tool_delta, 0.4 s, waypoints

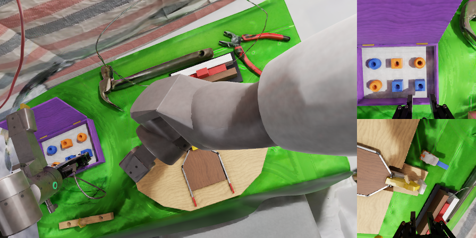R -110 615 108, -8 97 22, -64 -22 73, 20. L -394 654 11, -11 95 29, 94 0 35, 29. Camera 713, -22 96 15, 98 22 0

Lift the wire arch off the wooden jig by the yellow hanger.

R515492495513509438501 L502500500500500500501
